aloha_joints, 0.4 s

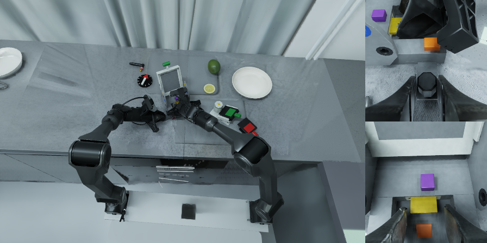R joints 48 118 -92 -29 29 40, 417 70 26, 61 31 -73, 46 -89 0, 37. L joints 0 95 -51 -70 48 111, 351 143 29, 36 -68 -64, -88 -47 0, 18. Camera -115 28 873, 47 2 -88, 6 -100 1
[-0.002, 1.649, -0.896, -1.225, 0.829, 1.931, 0.18, 0.837, 2.068, -1.600, -0.505, 0.500, 0.698, 0.37]

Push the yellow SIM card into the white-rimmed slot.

[-0.002, 1.649, -0.896, -1.225, 0.829, 1.931, 0.00, 0.834, 2.055, -1.664, -0.443, 0.570, 0.622, 0.25]
